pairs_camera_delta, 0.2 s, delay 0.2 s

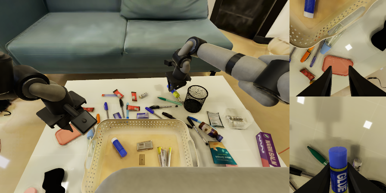R 133 -37 695, -18 60 78, 92 -18 35, 23. L -212 88 429, -1 70 71, -57 58 -58, 24. Base. Camera 529, 1 -69 -72

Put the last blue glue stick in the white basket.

R: position x=-15 y=+13 z=-100 rotation rx=+1.2 ry=-9.5 rz=-11.8 grip=-10 | L: position x=+0 y=+0 z=+0 rotation rx=-0.1 ry=+0.0 rz=+0.0 grip=+1 | base forward=+0 left=+0 turn_left=+0.0
